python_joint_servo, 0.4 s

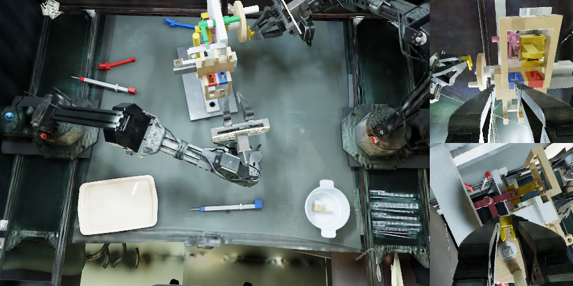R joints -58 9 19 -113 -70 -89, 228 -87 193, -36 79 -49, -92 -20 34, 14. L joints -16 59 -42 79 118 69, 54 -34 167, 97 23 0, -23 97 0, 22. Camera -303 -5 972, 27 2 -96, 4 -100 -1
right.servo_j([-1.004, 0.150, 0.327, -1.965, -1.213, -1.551])
right.gripper.move(0.014)
left.servo_j([-0.271, 1.029, -0.728, 1.387, 2.058, 1.208])
left.gripper.move(0.022)

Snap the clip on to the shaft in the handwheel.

right.servo_j([-0.993, 0.176, 0.269, -1.970, -1.219, -1.527])
right.gripper.move(0.000)
